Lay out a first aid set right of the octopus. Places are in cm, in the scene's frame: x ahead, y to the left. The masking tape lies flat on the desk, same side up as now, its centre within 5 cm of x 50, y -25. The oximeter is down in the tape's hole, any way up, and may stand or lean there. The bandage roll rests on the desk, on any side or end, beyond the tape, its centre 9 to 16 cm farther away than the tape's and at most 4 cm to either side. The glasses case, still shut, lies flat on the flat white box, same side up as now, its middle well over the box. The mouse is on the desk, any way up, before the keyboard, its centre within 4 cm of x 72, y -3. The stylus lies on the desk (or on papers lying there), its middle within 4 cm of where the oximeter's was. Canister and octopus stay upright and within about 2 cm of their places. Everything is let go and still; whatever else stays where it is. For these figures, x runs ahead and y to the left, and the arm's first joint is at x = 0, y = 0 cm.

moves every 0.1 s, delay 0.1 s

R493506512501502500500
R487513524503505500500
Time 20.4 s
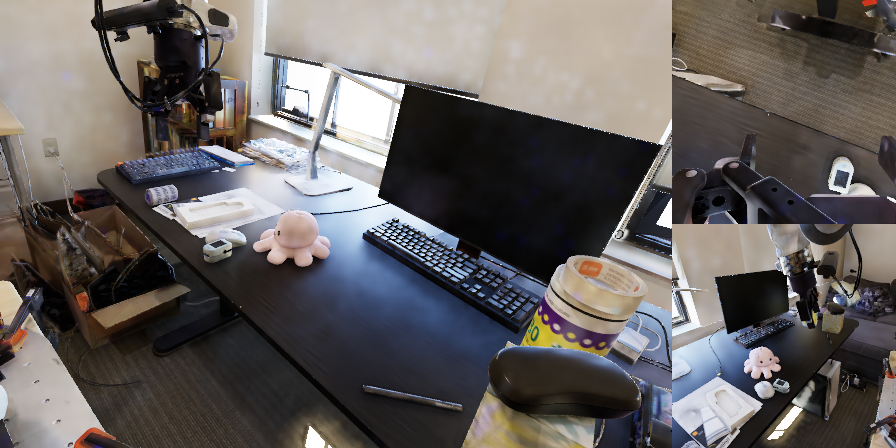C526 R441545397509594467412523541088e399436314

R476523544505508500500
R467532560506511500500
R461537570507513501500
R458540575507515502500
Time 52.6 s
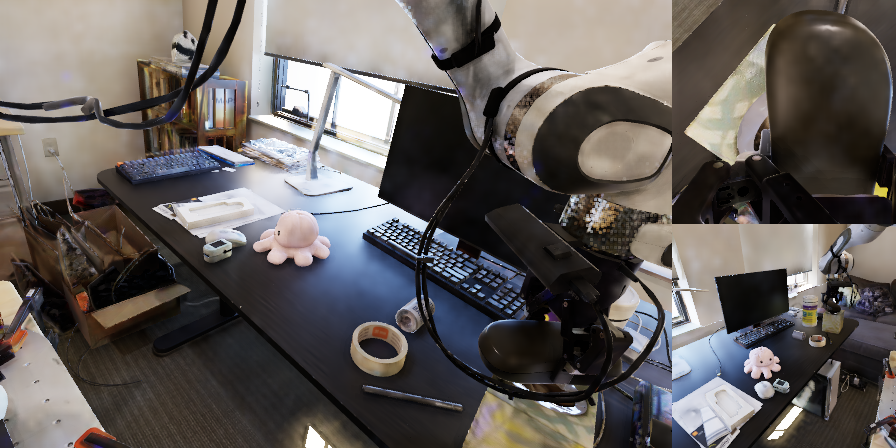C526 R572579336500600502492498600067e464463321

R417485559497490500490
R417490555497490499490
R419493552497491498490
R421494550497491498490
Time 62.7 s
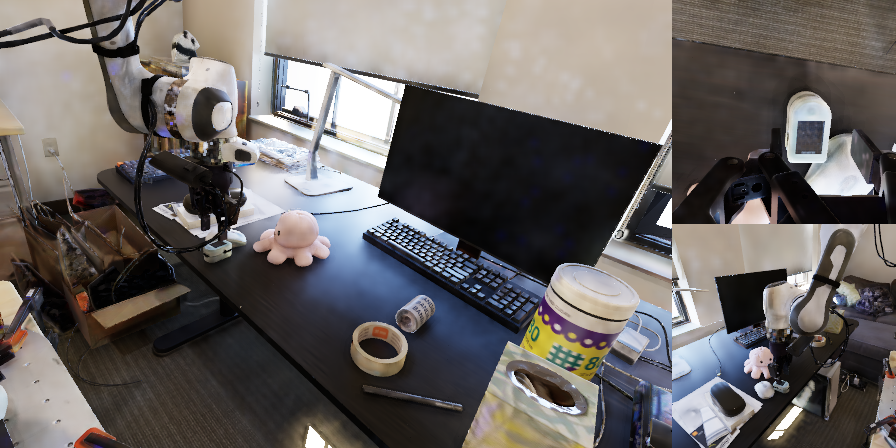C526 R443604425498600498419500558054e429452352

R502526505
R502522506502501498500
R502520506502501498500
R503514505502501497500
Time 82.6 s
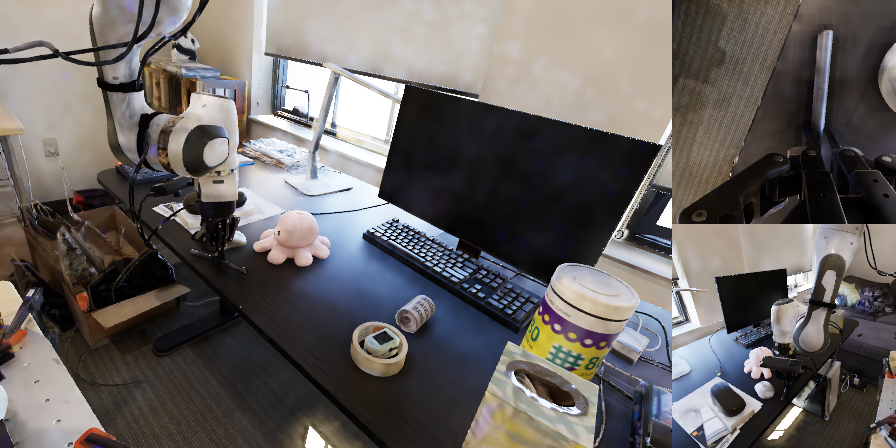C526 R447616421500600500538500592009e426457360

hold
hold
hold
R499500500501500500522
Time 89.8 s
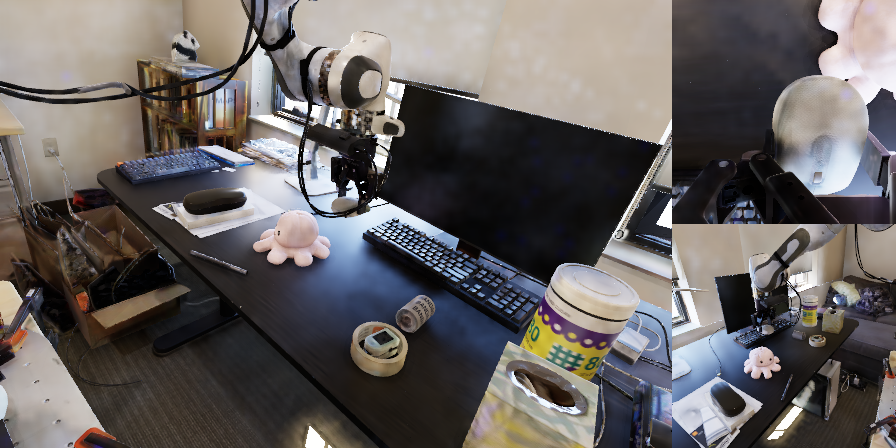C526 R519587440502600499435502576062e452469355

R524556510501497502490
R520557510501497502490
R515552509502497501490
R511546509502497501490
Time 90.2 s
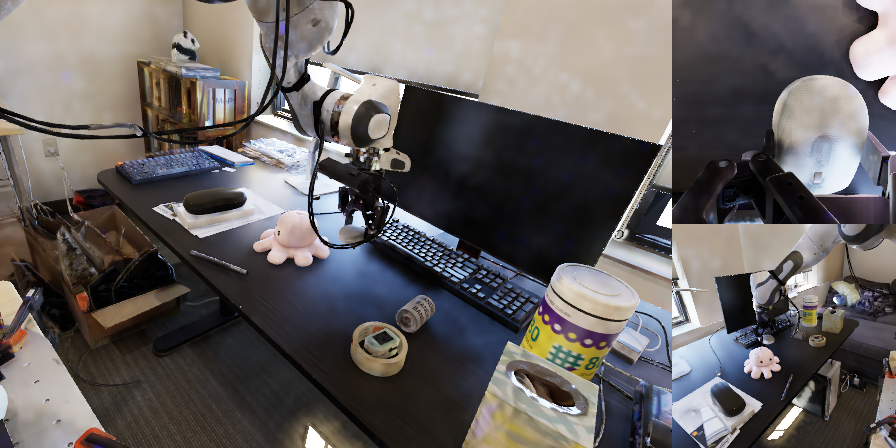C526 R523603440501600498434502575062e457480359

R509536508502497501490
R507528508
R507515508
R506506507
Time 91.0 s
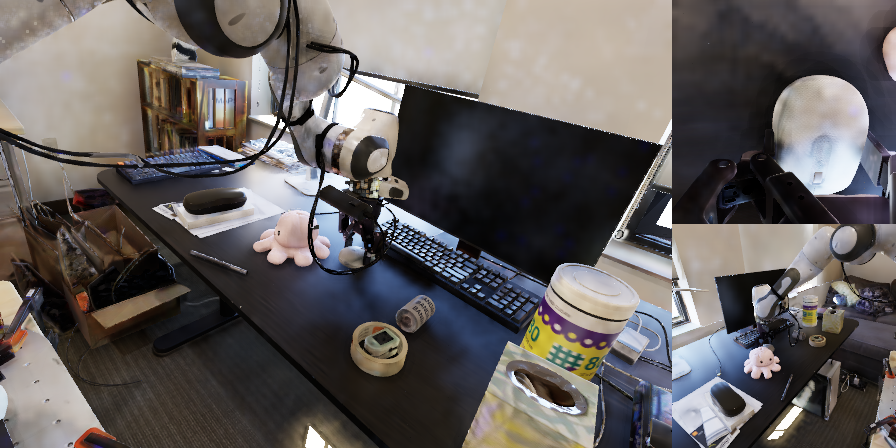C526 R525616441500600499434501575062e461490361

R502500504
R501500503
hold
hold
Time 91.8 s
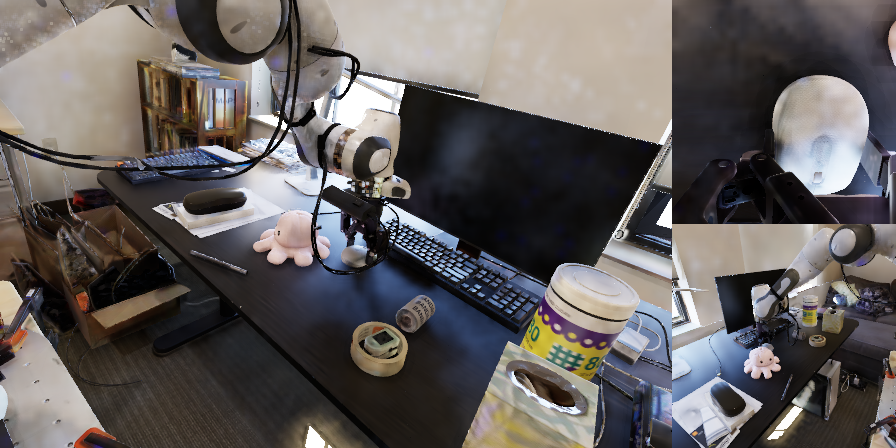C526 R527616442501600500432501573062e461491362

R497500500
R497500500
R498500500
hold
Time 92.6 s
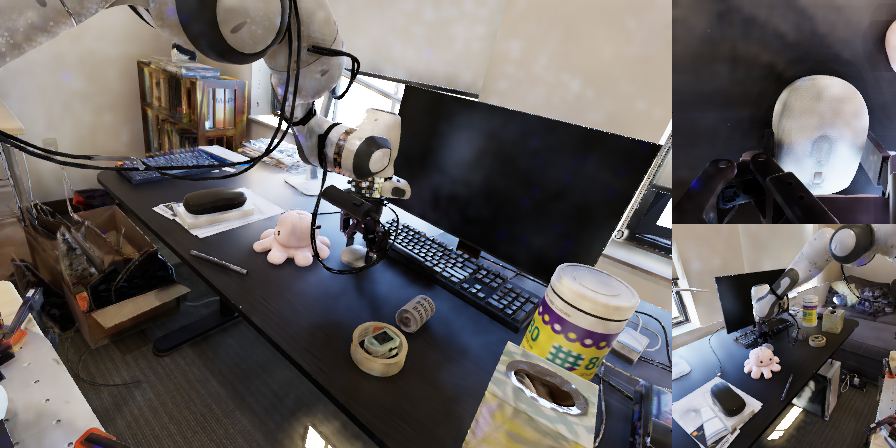C526 R526616442500600500432500574066e461491362

R499457499500500500510
R499430496
R497409493
R490400483
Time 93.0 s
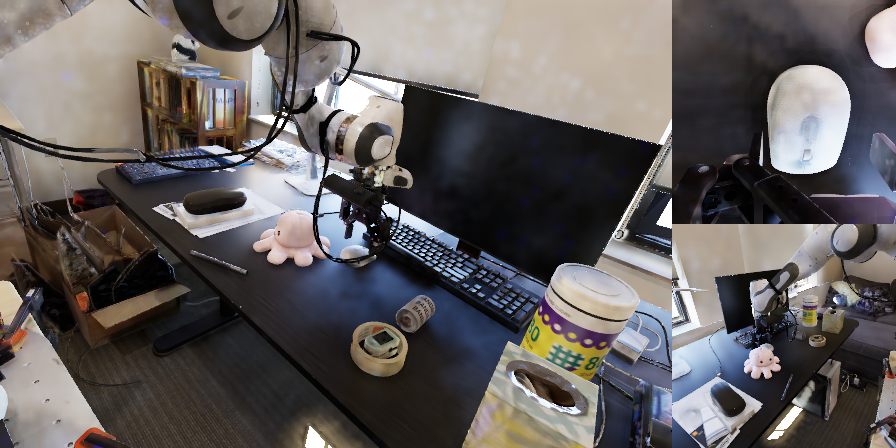C526 R527604444499600500432500574079e459484360

R482401472
R474421461
R469440454
R474466460
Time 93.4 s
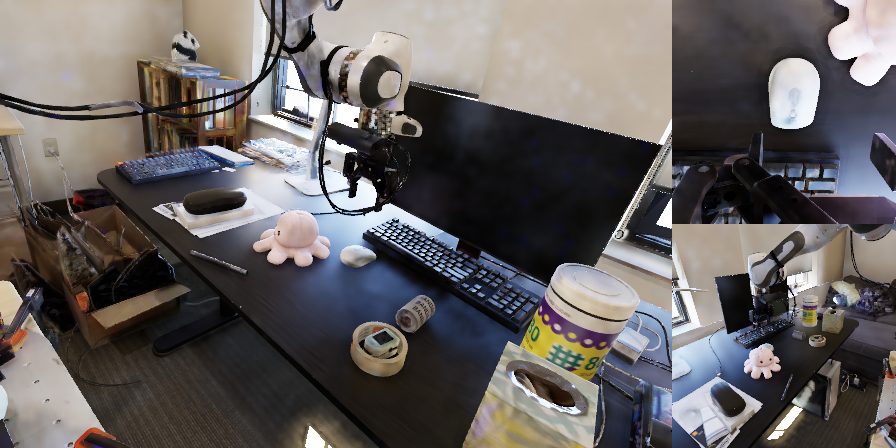C526 R523578440499600500432499573079e453470354

R481483469
R489494479
R494498487
R498498491
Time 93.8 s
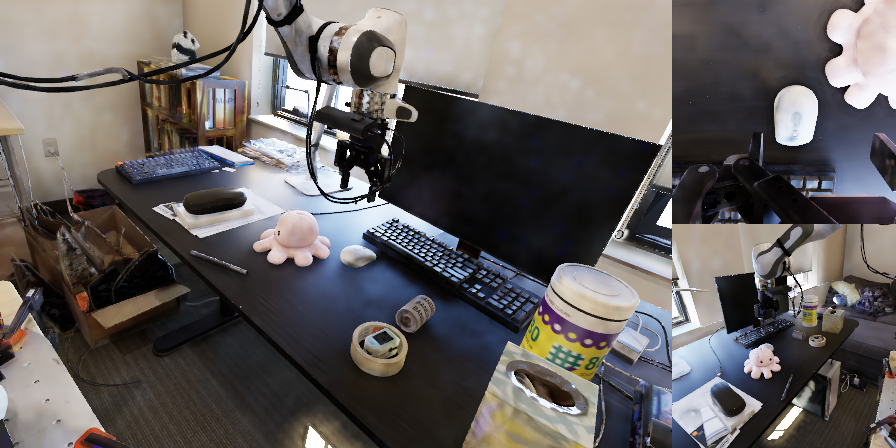C526 R518574434498600498432500573079e449462349

R500497493
R501495494
R501495496
R500497498
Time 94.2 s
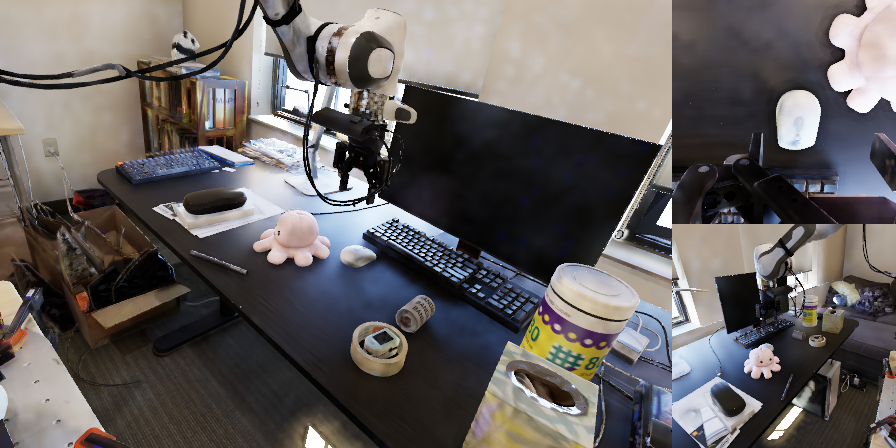C526 R518574433499600499432500574079e448461349

hold
hold
R501502501
R502502501
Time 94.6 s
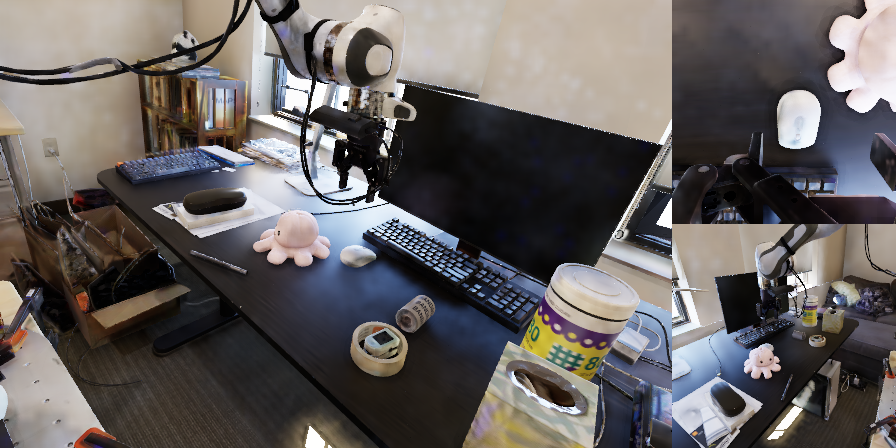C526 R518573432499600500432500574079e448460348

R502501501
R502501501
R502501501
R502501501
R502501501
R502501501
R502501501
R502501501
R502501501
R502501501
R502501501
R502501501
R502501501
R502501501
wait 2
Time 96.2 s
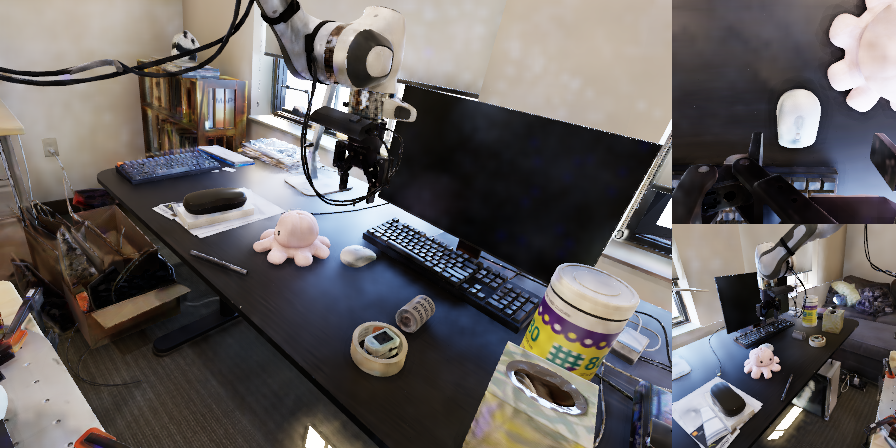C526 R518574433499600500432500574079e448460348

hold
hold
hold
hold
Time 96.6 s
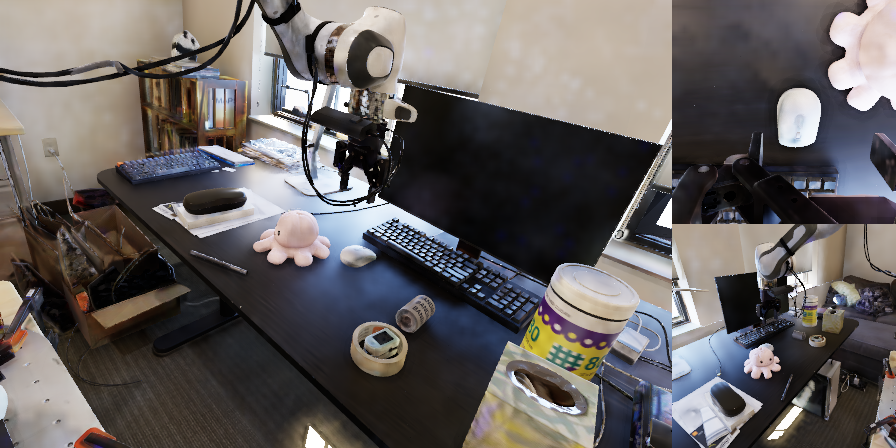C526 R518574433500600500432500574079e448460348

hold
hold
hold
hold
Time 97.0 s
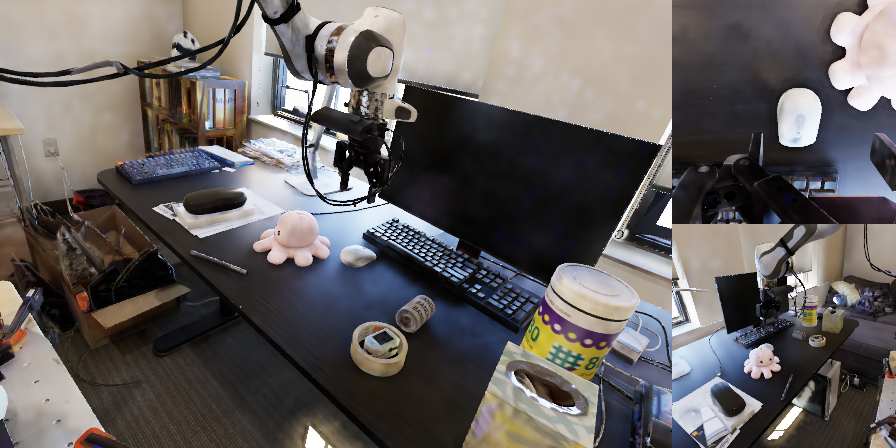C526 R518574433500600500432500574079e448460348

done
